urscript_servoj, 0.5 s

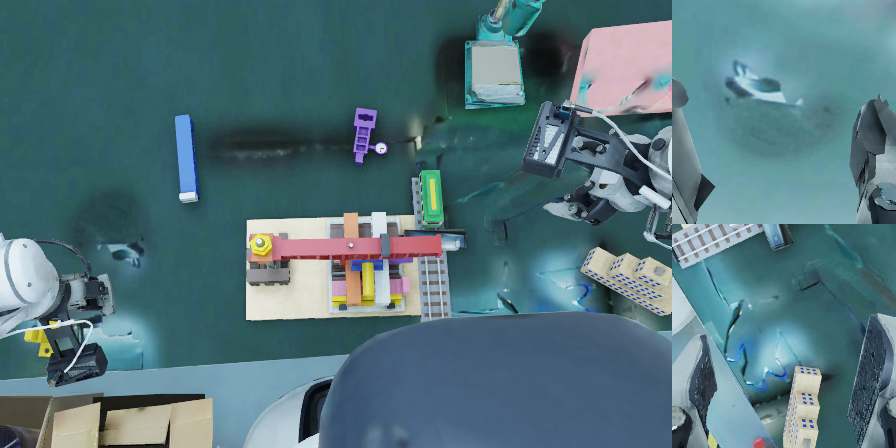R joints 38 -17 -13 -118 14 -19 77, 375 -228 399, 23 36 -90, 90 -44 5, 62. L joints -56 -35 92 -108 134 -17 30, 312 424 161, 1 0 -100, -18 98 0, 66. Camera 170 52 1050, 26 -2 -97, -7 -100 0
servoj([0.6709, -0.2896, -0.2237, -2.0545, 0.2462, -0.3342, 1.3387]) # right
rq_move(122) # right
servoj([-0.9751, -0.6192, 1.6119, -1.8908, 2.3343, -0.2925, 0.5311]) # left
rq_move(116) # left

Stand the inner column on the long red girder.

servoj([0.6804, -0.2900, -0.2319, -2.0545, 0.2465, -0.3344, 1.3377]) # right
servoj([-0.9039, -0.5844, 1.6929, -1.7617, 2.5036, -0.0849, 0.5235]) # left
rq_move(115) # left
